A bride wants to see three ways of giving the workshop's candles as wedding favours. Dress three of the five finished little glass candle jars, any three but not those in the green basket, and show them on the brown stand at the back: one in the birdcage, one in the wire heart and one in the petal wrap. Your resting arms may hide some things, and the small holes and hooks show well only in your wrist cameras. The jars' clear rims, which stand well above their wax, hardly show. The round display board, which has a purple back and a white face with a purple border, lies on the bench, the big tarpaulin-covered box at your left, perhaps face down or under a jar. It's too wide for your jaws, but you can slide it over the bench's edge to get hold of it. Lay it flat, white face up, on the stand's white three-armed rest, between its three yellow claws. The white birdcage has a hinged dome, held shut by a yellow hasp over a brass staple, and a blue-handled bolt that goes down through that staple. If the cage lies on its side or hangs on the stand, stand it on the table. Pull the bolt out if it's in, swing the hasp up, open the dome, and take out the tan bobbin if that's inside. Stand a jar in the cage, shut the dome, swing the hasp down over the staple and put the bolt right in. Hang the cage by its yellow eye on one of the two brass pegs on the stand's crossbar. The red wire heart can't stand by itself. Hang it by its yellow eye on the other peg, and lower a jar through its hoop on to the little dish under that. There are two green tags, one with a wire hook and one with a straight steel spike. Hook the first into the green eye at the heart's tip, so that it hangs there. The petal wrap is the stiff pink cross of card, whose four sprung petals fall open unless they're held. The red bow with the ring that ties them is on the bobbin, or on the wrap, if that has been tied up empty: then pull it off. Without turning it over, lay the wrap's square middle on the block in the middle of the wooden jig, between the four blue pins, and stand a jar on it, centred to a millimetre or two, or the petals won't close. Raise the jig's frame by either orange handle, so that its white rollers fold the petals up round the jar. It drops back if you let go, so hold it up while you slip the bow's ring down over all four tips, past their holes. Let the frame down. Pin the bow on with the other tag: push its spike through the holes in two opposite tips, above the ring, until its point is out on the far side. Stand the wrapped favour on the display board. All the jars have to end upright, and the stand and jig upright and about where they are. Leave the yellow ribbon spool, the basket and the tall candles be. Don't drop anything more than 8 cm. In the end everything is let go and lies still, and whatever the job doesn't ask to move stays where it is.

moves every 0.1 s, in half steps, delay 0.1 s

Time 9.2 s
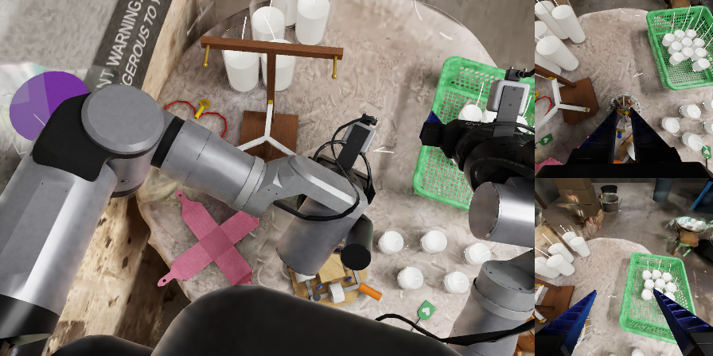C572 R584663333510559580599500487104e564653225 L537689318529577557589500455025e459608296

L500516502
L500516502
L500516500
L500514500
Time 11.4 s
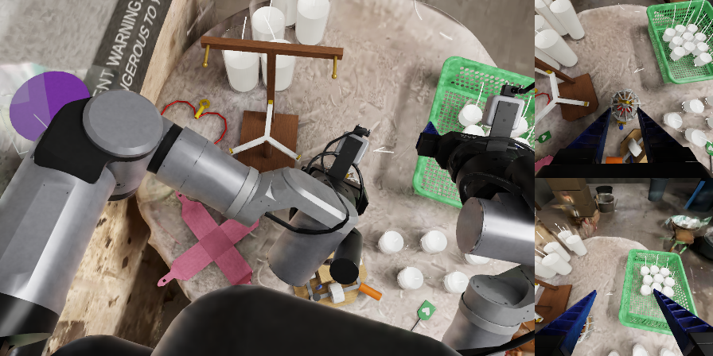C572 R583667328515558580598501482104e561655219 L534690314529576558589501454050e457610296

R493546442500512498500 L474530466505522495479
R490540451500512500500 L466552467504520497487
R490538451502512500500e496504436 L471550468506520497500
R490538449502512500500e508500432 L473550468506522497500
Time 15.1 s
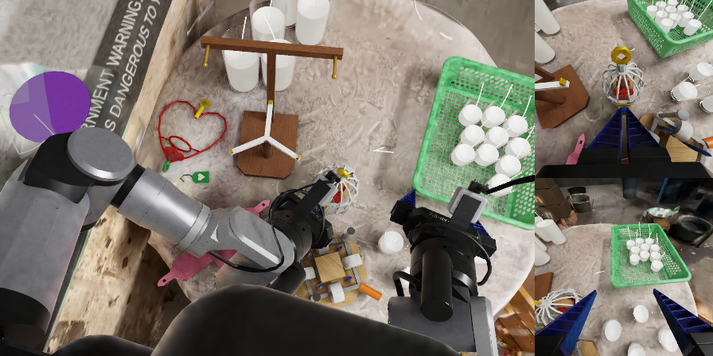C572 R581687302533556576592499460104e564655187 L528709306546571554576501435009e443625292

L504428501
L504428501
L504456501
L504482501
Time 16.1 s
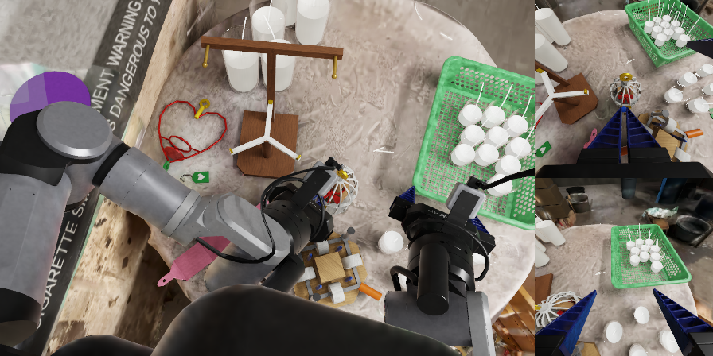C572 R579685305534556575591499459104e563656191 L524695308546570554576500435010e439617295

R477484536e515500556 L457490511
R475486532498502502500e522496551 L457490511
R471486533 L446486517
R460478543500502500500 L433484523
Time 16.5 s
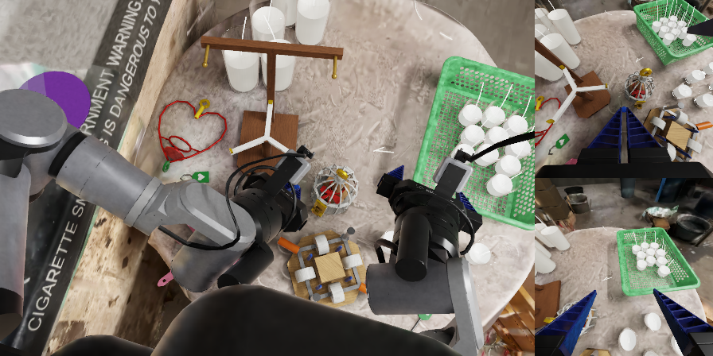C572 R574681313535557574590500457104e564657202 L513692311546570554576500435010e428612296

R474490526 L457490513
R467494519498500500460e515492542 L455490513
R456494517496502501460e516488548 L444484517
R445488523498500500460 L431484523
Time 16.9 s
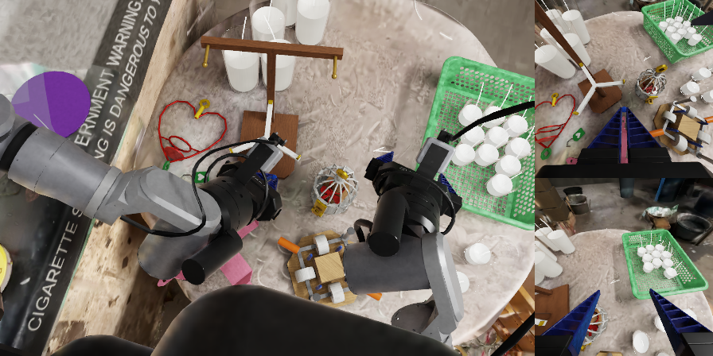C572 R567678318536558573590500455081e562657212 L502690315546570554576500435010e416606295

R460494516498500502473 L457490511
R455500507498502500485e495492535 L457490513
R440500503498504500494e490490540 L446486517
R426498508 L431484525
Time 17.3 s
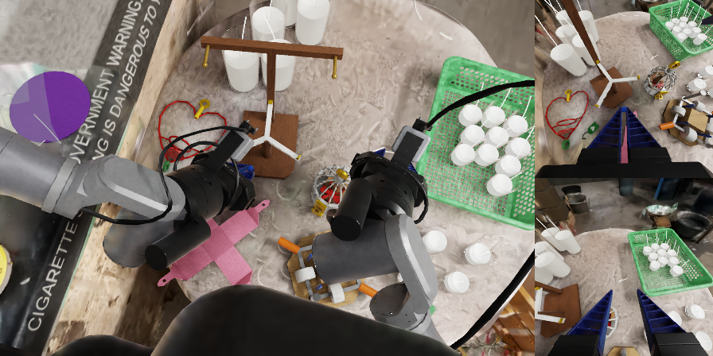C572 R557677321537559572589500454045e560655220 L491687319546570554576500435010e406599291

R450500504 L455490513
R455506499496502501500 L455490513
R449508496e485490533 L444486517e451472461
R433508496498502502500e485488535 L429484525e448466455
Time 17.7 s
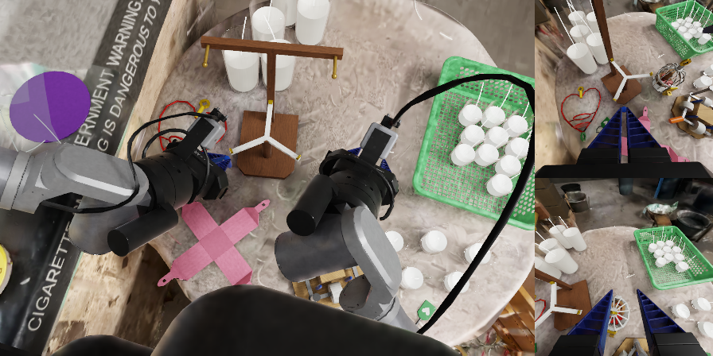C572 R546677321538560570588500452045e555655225 L480684322546570554576500435009e397593286

R459506498 L454488517
R458518490498500500500 L483496507
R451532481496504501500
R454530481e485496510
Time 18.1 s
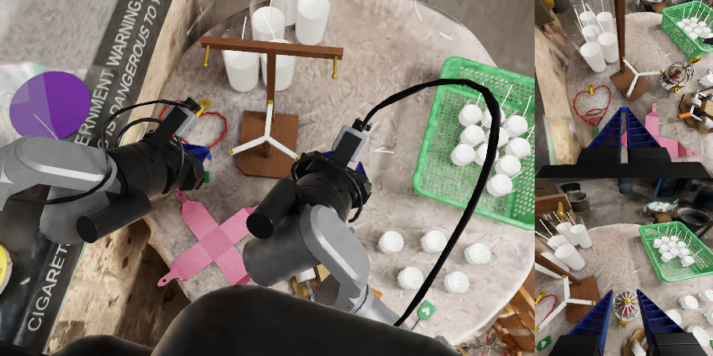C572 R536679320539560570587500451045e551653229 L473682325546570554576500435010e391589280

R470540476e500498502
R477548471498502498500
R475548470
R483550468496502501500
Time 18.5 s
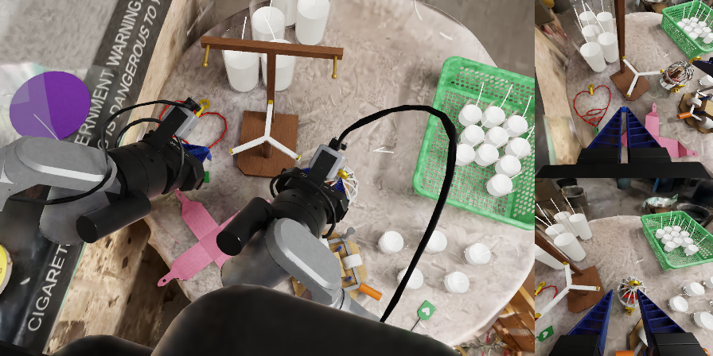C572 R529687315540562568586500450045e549654228 L473682325546570554576500435010e391589280

R490560463
R490562461496502501500e507506483
R496540474e510500496
R497530482
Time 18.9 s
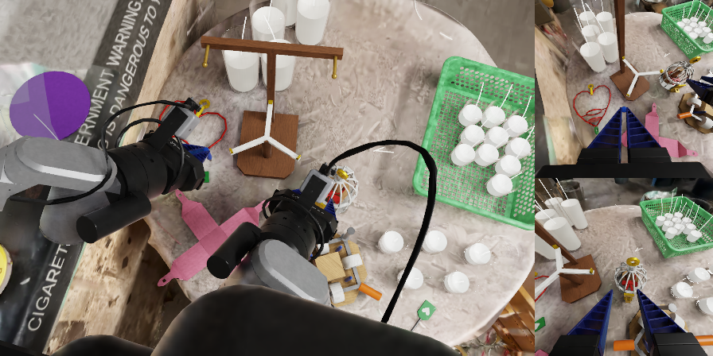C572 R527697308540563566585500448045e549656224 L473683325546570554576500435010e391589280

R495530483498502500500
R497534478
R495526483
R496522486
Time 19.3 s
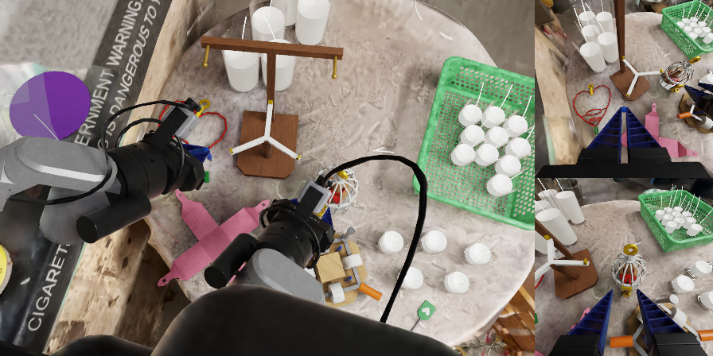C572 R526702305541564566585500447045e549656223 L473683325546570554576500435010e391589280

R498518490e507498505
R498518490e507498507
R501514492
R499514492
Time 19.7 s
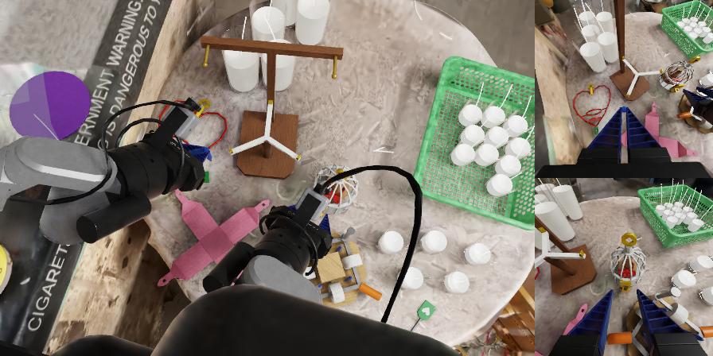C572 R525705303541564565585500447045e550656222 L473683325546570554576500435010e391589280

R499514492498502500500
R499512492
R499506496
R500504498
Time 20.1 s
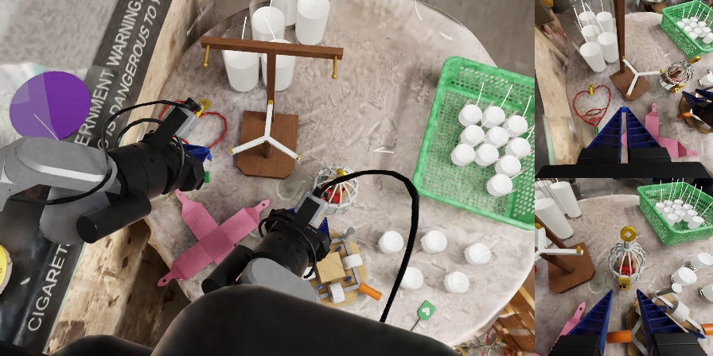C572 R525707302541564565584500447045e549656222 L473683325546570554576500435010e391589280

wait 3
R508520511
R516538524
R525546530500504498500
R525544532
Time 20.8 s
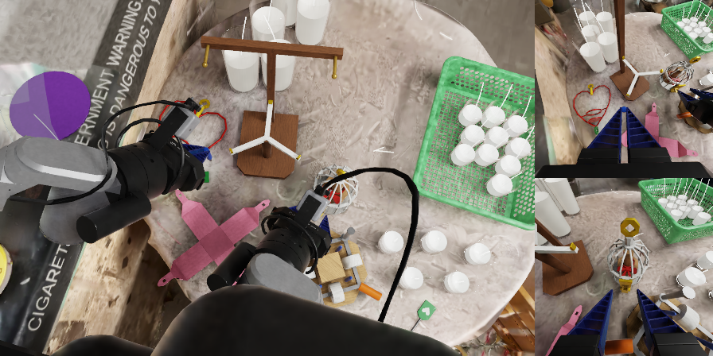C572 R527713305541564565584500446045e550656223 L473683325546570554576500435010e391589280

R513524520500502500477e506492525
R507506507500500500477e509494517
R503498504500498498487
hold
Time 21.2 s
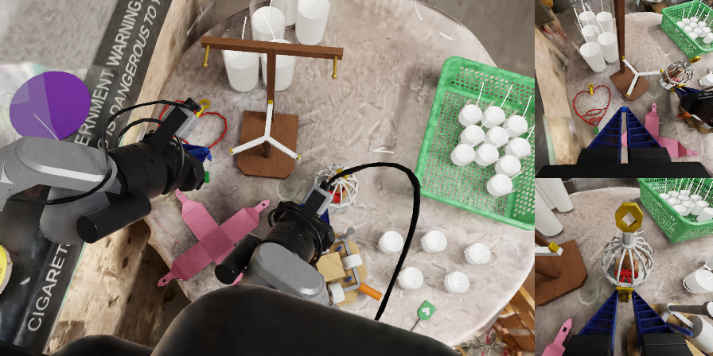C572 R529717308542564564584500445026e550655226 L473683325546570554576500435010e391589280

hold
hold
R498500500487500510506
R495500497475500522500
R495498497472502527500
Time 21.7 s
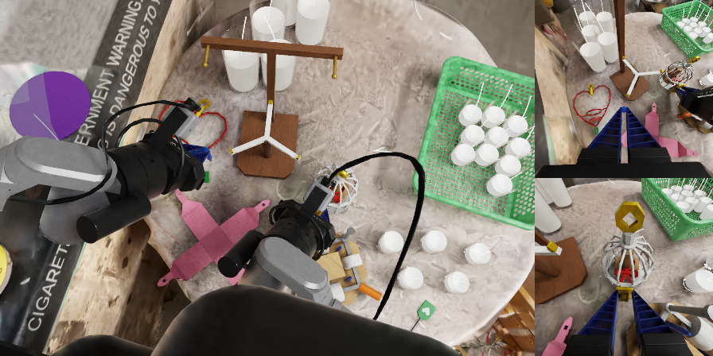C572 R529717308539570560584500446026e551654227 L473683325546570554576500435010e391589280

R495498497470502527500e532480533
R495498497470502527500e535476541
R495498497472500527500
R497498496472500527500
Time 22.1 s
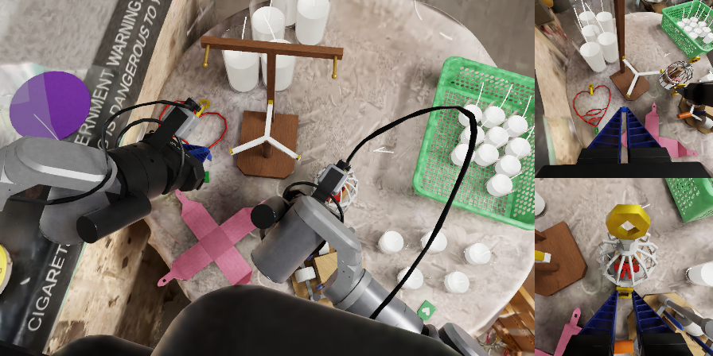C572 R528717306524588542583504445026e557651233 L473683325546570554576500435010e391589280

R497496496470500525500
R500498498482502515514e517480528
R502500500497502505514e514488514
R502500502502500498510
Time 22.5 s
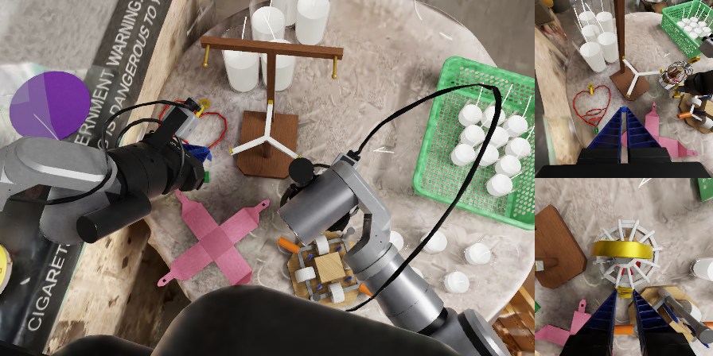C572 R527717306511596527582507444033e559647238 L473683325546570554576500435010e391589280

hold
hold
hold
hold
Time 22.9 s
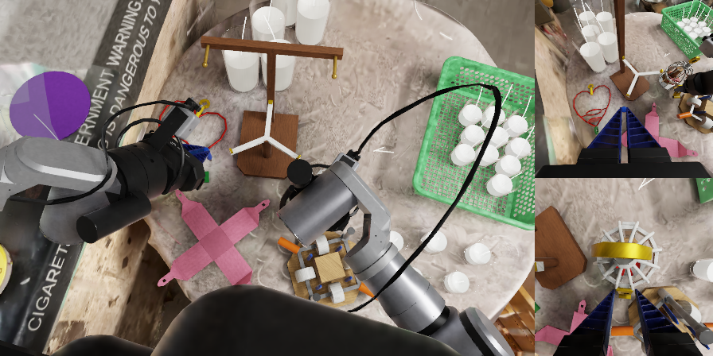C572 R527717306511595528582507444038e560647239 L473683325546570554576500435010e391589280

R487480482
R475458468
R481436485509498493500
R499424508518498483500e519476527
R512422524523496480477e524466539
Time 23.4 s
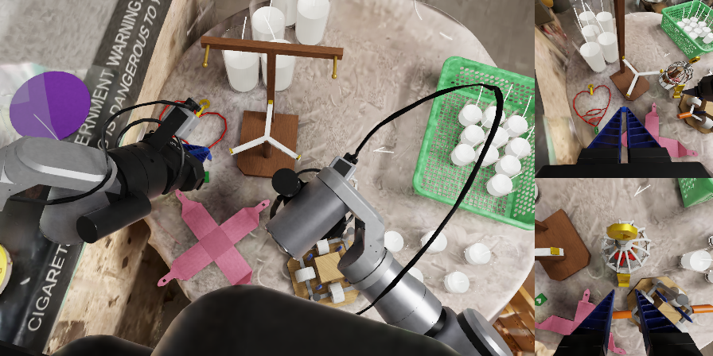C572 R525707302516594530582505443038e560647239 L473683325546570554576500435010e391589280

R521424531525494476477
R518456525516498483486
R511484520509498493500
R513496516507500495500e517478518
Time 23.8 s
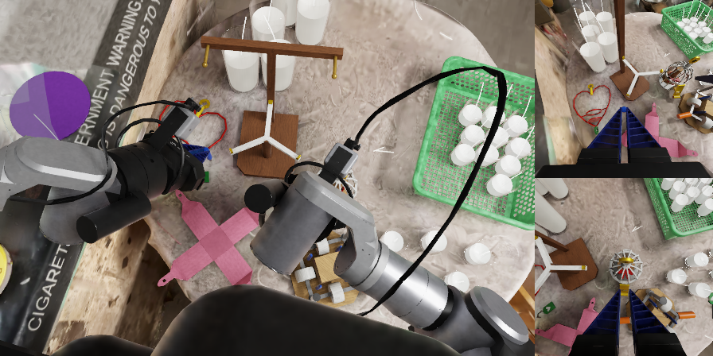C572 R529696307527586543584501445017e563642245 L473683325546570554576500435010e391589280

R512498514505500495500e520474521
R510496515505498493500
R508498513
R508498511504500497500
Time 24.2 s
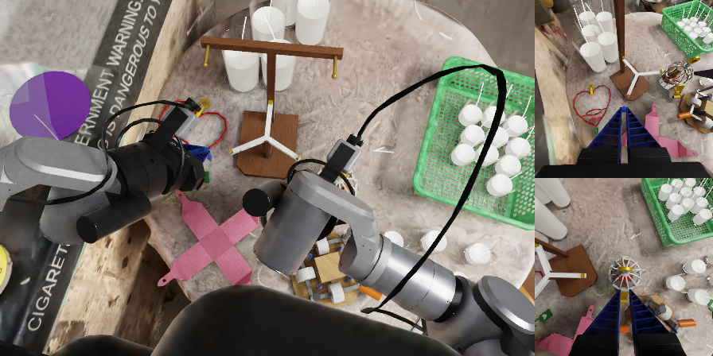C572 R531695310530584546584500445017e565638247 L473683325546570554576500435010e391589280

R510498513503500495500e510482515
R505498507e513478516
R503498506
hold
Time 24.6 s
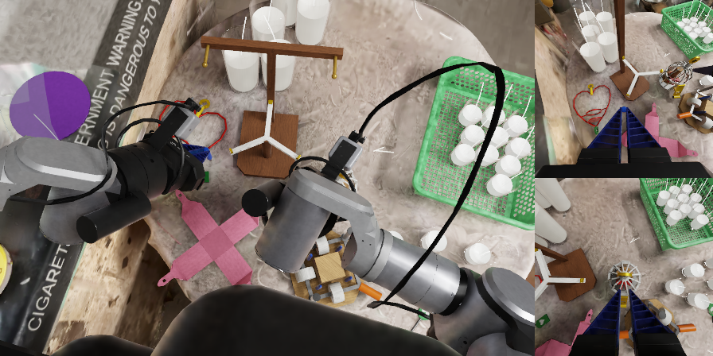C572 R533695312532582547583499445017e566636249 L473683325546570554576500435010e391589280

hold
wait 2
R505500507502498502500
R511498517
R515498518500498500500
